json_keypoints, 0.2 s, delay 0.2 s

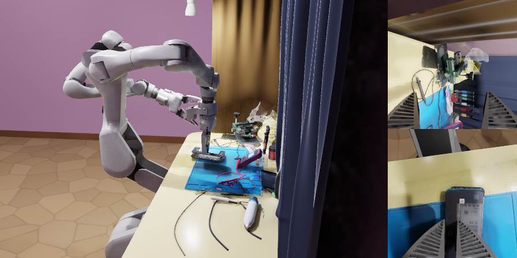R 403 5 46, -3 1 -100, 21 98 0, 18. L 360 250 148, 92 -3 -38, 38 -1 93, 119. Camera 530 -1766 802, -10 93 -34, 99 10 0
{"right": {"points": [406.5, 4.1, 166.4, 399.2, -13.6, 46.5, 407.3, 23.6, 46.5]}, "left": {"points": [249.0, 254.1, 193.1, 386.3, 249.5, 212.0, 333.6, 250.9, 83.2]}}

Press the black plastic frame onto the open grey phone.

{"right": {"points": [404.4, 13.6, 163.3, 397.6, -1.2, 43.4, 405.0, 30.1, 43.4]}}
